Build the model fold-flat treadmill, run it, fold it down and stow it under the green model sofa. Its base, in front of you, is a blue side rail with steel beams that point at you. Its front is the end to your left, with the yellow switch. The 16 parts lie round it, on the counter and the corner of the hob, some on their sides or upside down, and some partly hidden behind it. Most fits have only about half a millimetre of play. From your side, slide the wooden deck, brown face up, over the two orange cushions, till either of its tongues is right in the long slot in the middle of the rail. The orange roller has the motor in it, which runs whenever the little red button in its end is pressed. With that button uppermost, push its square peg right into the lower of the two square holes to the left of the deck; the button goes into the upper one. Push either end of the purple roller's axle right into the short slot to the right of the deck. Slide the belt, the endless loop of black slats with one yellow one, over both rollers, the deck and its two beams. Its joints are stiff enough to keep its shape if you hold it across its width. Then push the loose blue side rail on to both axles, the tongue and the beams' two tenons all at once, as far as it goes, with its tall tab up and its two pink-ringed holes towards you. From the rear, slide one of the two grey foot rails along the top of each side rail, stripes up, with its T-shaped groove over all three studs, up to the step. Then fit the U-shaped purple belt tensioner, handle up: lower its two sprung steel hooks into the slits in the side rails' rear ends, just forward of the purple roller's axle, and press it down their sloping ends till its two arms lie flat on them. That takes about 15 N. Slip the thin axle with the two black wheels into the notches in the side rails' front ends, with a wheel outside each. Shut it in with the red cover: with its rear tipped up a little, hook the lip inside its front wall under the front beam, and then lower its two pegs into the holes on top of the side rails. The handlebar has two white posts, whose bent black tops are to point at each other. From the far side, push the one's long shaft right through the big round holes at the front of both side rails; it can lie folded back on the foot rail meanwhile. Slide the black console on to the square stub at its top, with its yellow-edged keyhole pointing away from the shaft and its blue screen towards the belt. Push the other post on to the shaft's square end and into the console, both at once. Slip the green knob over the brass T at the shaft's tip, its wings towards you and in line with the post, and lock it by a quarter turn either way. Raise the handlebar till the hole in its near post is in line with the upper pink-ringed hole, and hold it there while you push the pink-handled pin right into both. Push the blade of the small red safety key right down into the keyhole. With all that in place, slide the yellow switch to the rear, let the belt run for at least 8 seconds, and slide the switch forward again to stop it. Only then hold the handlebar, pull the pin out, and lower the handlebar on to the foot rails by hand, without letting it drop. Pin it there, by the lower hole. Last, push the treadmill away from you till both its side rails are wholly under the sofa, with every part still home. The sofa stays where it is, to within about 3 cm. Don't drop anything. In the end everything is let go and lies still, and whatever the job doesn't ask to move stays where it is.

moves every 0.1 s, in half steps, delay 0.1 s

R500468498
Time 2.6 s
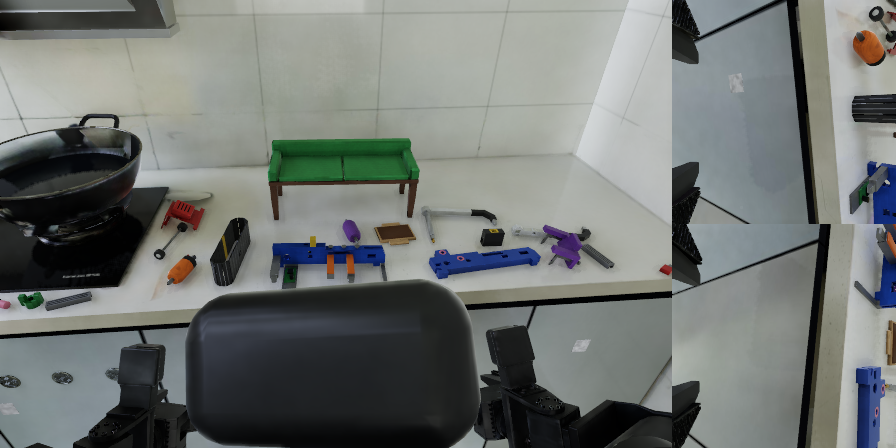C533 R553659368481559578597500524083e588647256 L442657361505557582600501493082e428647241

R502436496
R508394506506502500500
R522380501e671424604
R524354497e707378608
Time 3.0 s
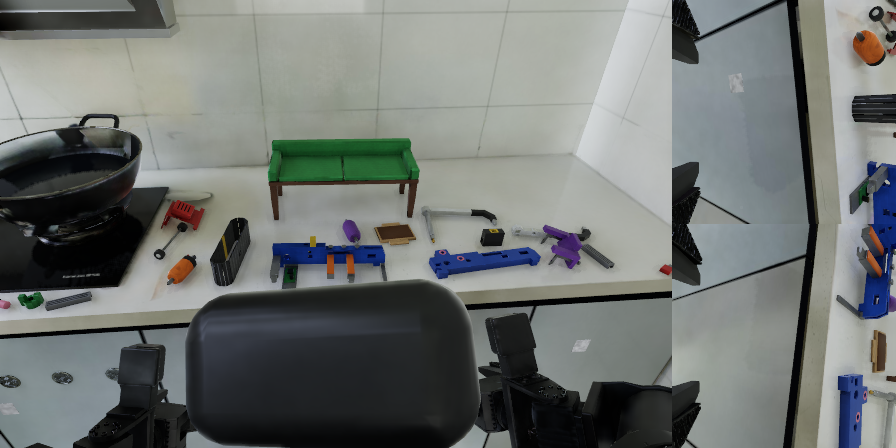C533 R550647367478558579596500527083e596643267 L442657361505557582600501493082e428647241

R528344491496506498500e709342608
R526362509486508495500e690306627
R516388535482510493500e650286629
R507432562486508493493e589308600
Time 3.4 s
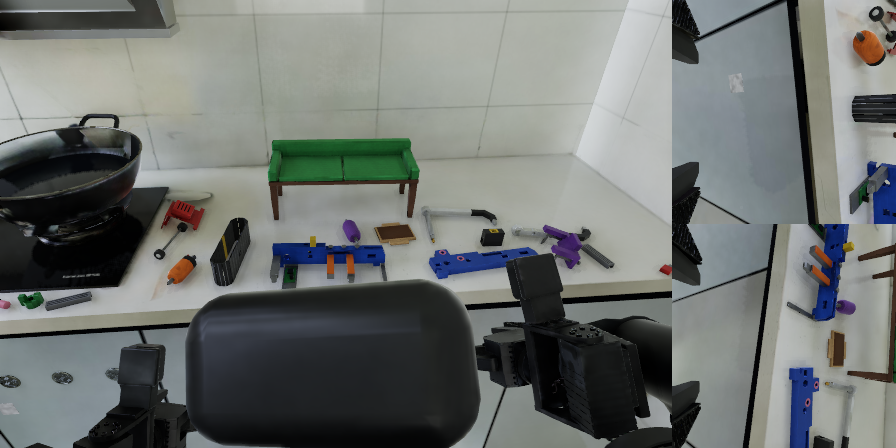C533 R552623369480562576597501524083e623619285 L442657361505557582600501493082e428647241

R495468570492504496493
R489484568490504498493
R487490569490504498492e480464579
R486492575494502498495e462506584
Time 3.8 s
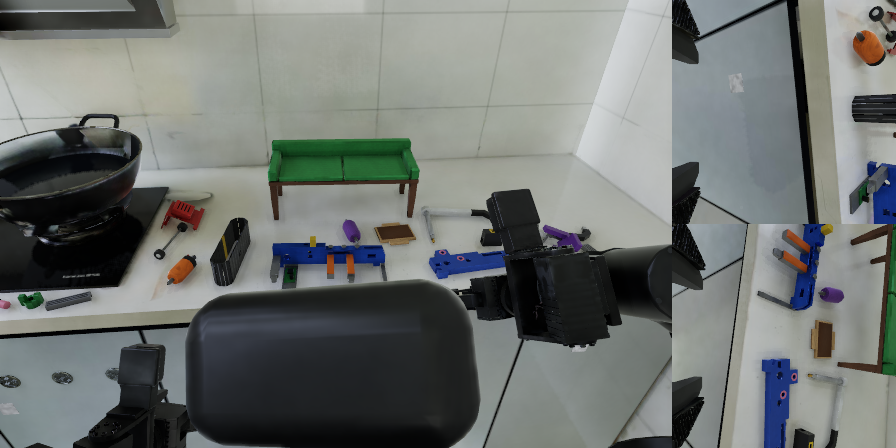C533 R550618383484567572598500521075e629596303 L442657361505557582600501493082e428647241

R482494575494500498500
R484498573492502498495
R484502573492502500495e461492562
R486504573494502500500e465480554
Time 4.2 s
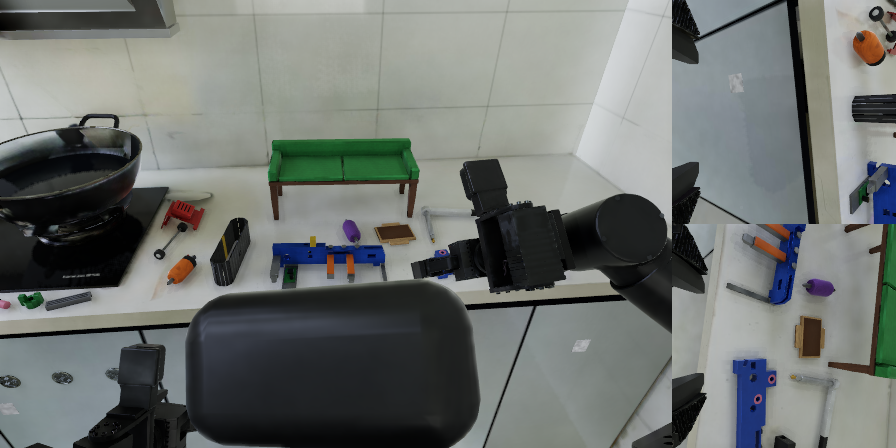C533 R546618398485571569598501521070e620598318 L442657361505557582600501493082e428647241

R490506574494504498495
R485510571492502500500
R486512573492502500500
R488516574494504498500e460476544
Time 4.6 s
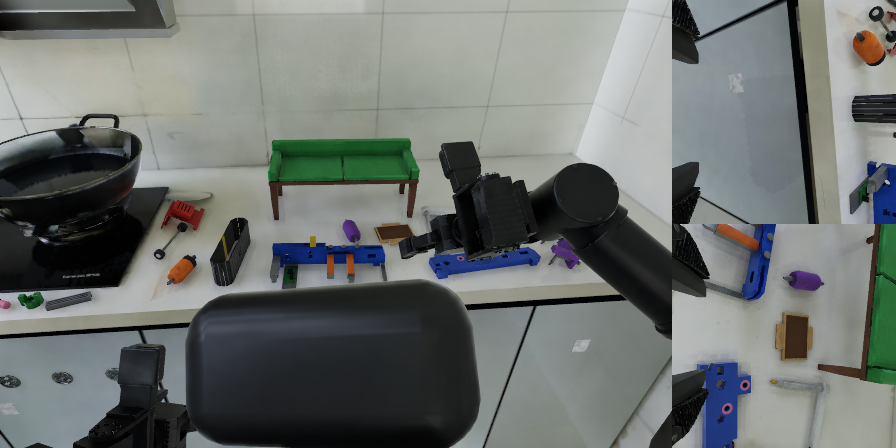C533 R544619411486574566598500520066e613596327 L442657361505557582600501493082e428647241

R487518569494504498500e460472542
R489518570492502498500
R492512542
R498514536494502500500
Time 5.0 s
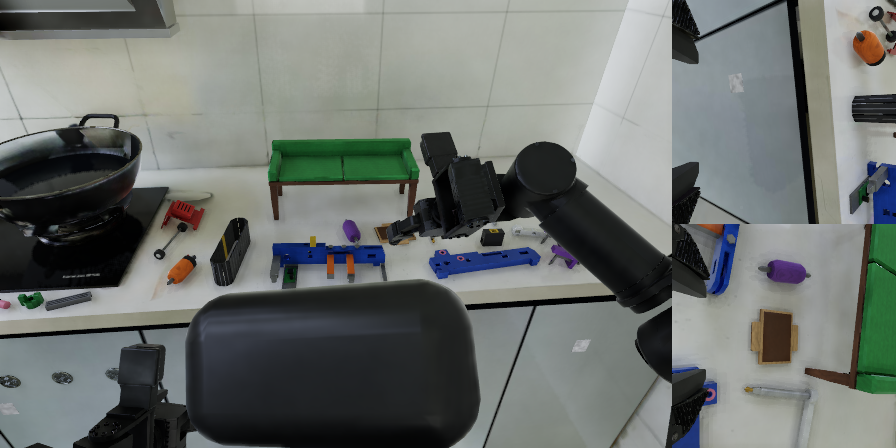C533 R540623425488577563598500519066e603593336 L442657361505557582600501493082e428647241

R496518538
R492520538494502500500
R496518532494502498500
R497512526
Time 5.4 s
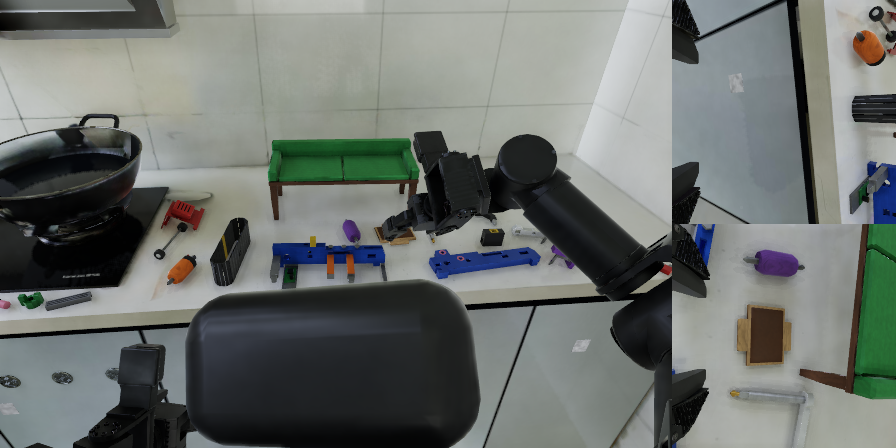C533 R539626432489579560598500518066e598591340 L442657361505557582600501493082e428647241

R497512518
R497510514
R498510510
R500508510
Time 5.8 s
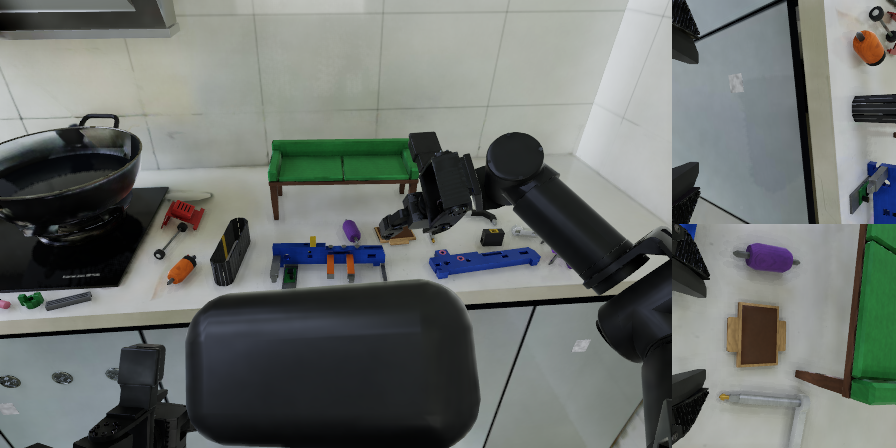C533 R539628435489579560598500518066e595591341 L442657361505557582600501493082e428647241

R500508510
R498508508
R498510508
R498506506
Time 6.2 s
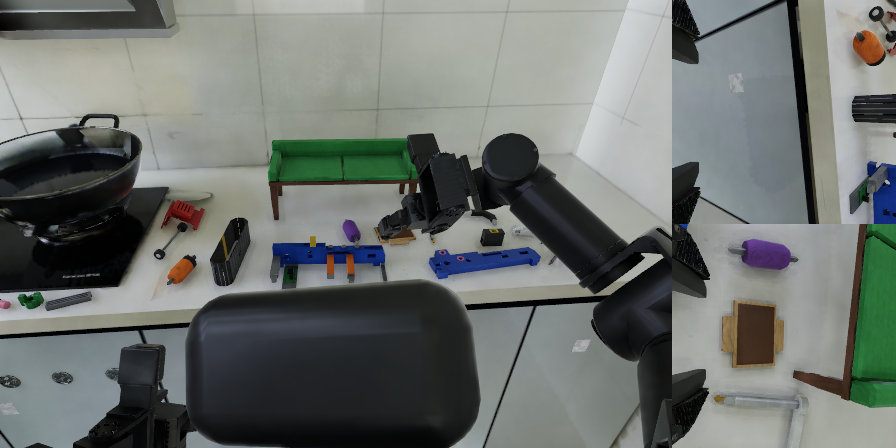C533 R538630437489579560598500518066e594591342 L442657361505557582600501493082e428647241

hold
hold
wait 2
R497516514498502500500
R497528524
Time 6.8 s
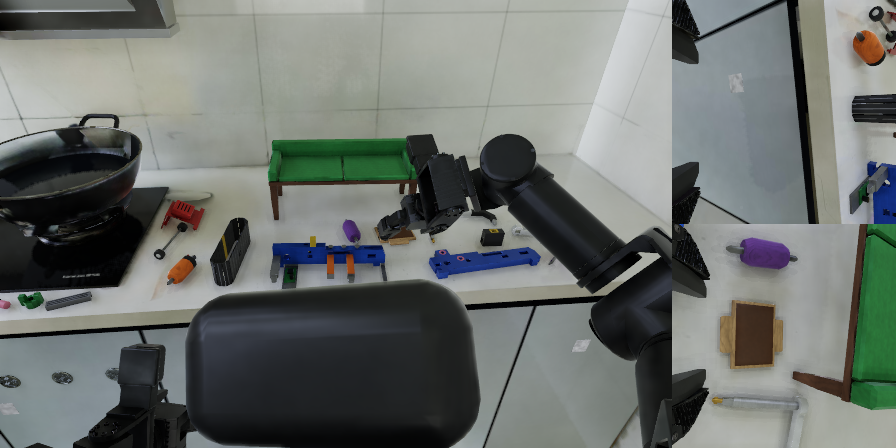C533 R538631438489579560598500518066e593591342 L442657361505557582600501493082e428647241

R497528522
R499522518
R497518516
R497516514
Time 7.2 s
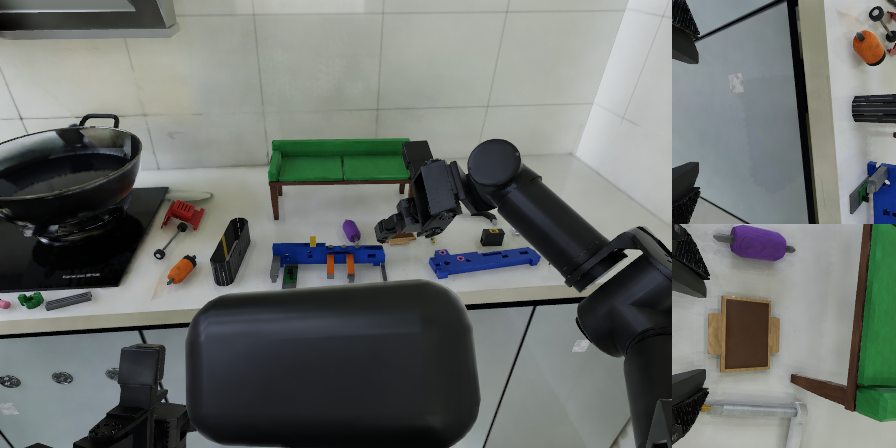C533 R537636442490580559598500517066e589591344 L442657361505557582600501493082e428647241

R499512512
R500508508
R500508508
R498510508
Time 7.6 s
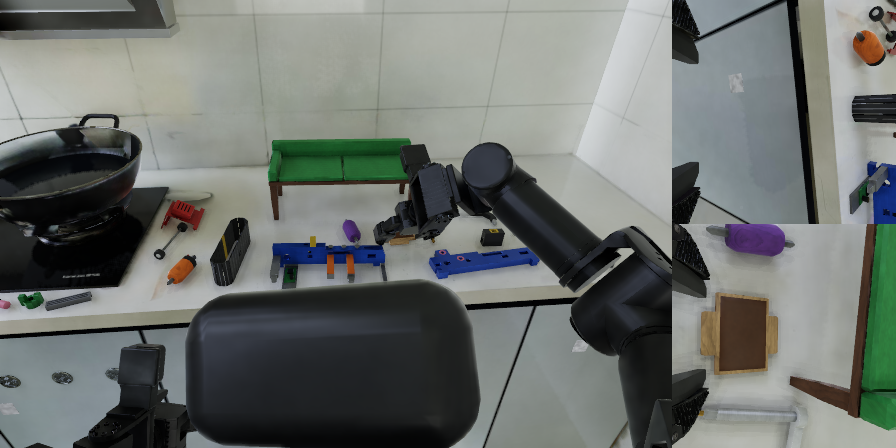C533 R537638444490580559598500517066e588591344 L442657361505557582600501493082e428647241

R498510508
R500510508
R500506504
hold
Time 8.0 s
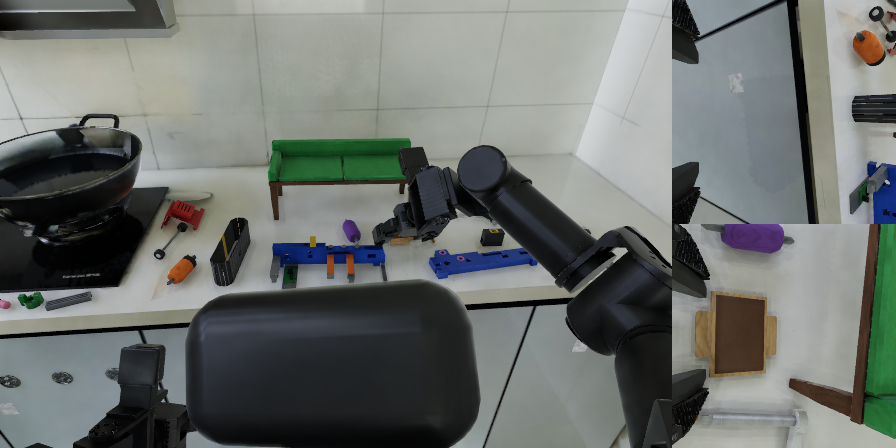C533 R537640445490580559598500517066e587591345 L442657361505557582600501493082e428647241

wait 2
R500498502502502502500
hold
R500500500500502500460
R500500500500502500460
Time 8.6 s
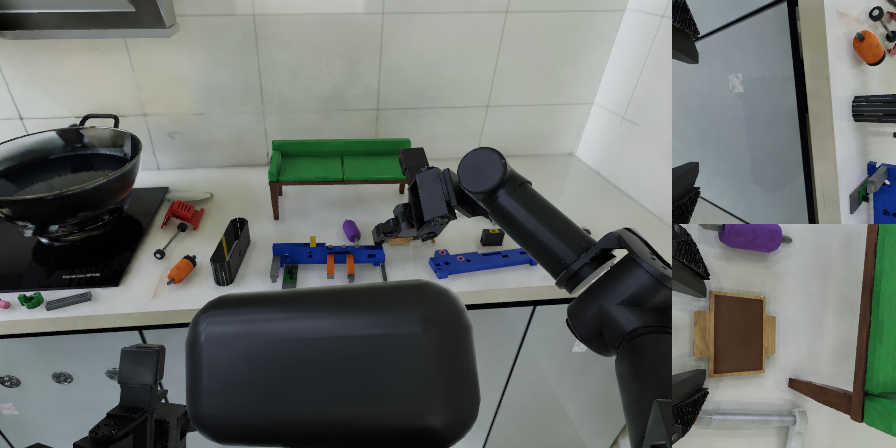C533 R537640445490580560599500516060e587592345 L442657361505557582600501493082e428647241

R498498502500502502460
R500500502500500500460
R500500500500500500460
R502500500500500500460
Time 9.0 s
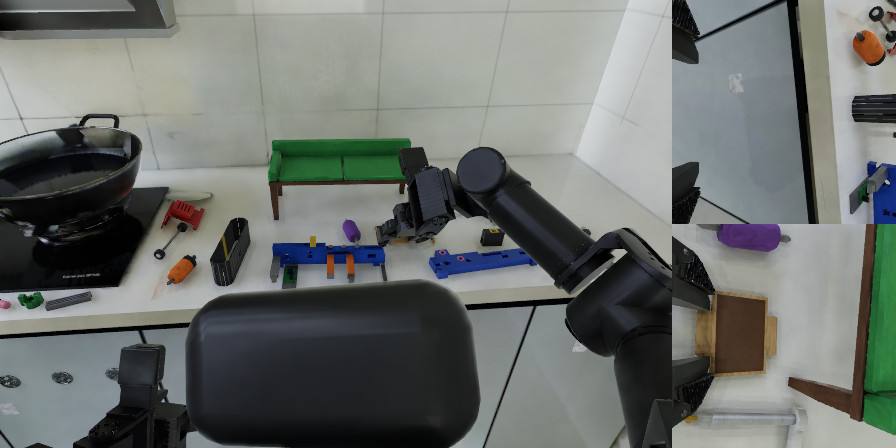C533 R537640446490579560599500516043e587591345 L442657361505557582600501493082e428647241

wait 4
R498472498
R498444496
R481424473502504502490
R465426446502508502490
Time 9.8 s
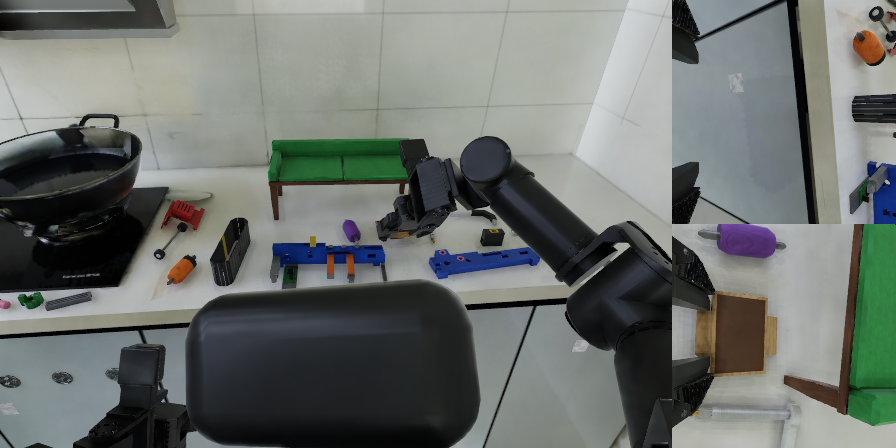C533 R536632443492580559599500514043e587590345 L442657361505557582600501493082e428647241

R453452436
R455474438502502500490
R463486438
R457490438500502500490
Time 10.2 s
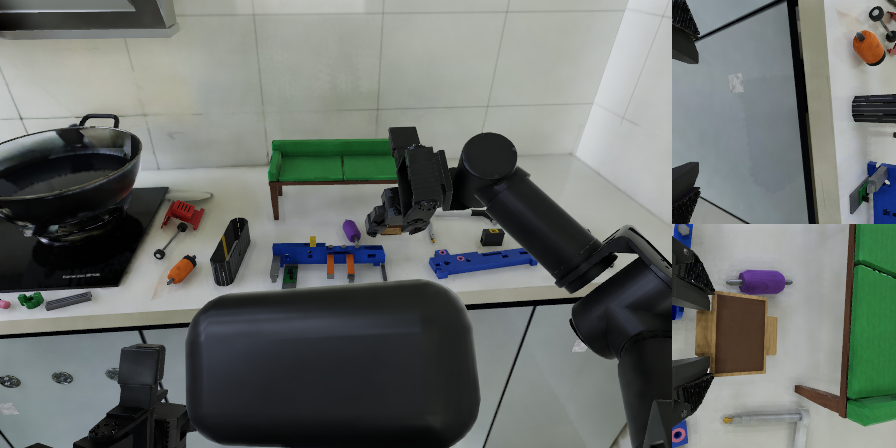C533 R528625430493580560599500511043e589593344 L442657361505557582600501493082e428647241

R459492438500504500490
R455494438e516496495
R470496462e520478497
R476498465502502498490
